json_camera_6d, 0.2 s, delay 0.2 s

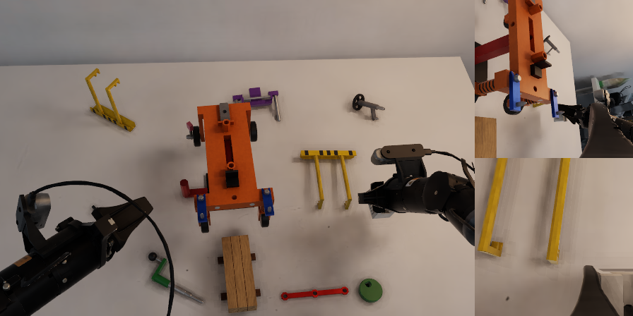R 276 73 829, -13 10 99, 99 -5 14, 36. L -132 71 563, 63 -44 64, 48 -43 -77, 32. Camera 813, 0 -54 -84
{"right": {"position": [0.276, 0.073, 0.829], "rotation": [-0.066, -0.994, 0.090, 0.989, -0.053, 0.139], "gripper": 0.036}, "left": {"position": [-0.132, 0.071, 0.563], "rotation": [-0.608, -0.791, 0.059, 0.479, -0.426, -0.768], "gripper": 0.032}}

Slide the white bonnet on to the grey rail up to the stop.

{"right": {"position": [0.258, 0.075, 0.775], "rotation": [0.269, -0.954, 0.130, 0.929, 0.293, 0.227], "gripper": 0.000}, "left": {"position": [-0.075, 0.056, 0.547], "rotation": [-0.611, -0.701, 0.367, 0.358, -0.658, -0.663], "gripper": 0.044}}
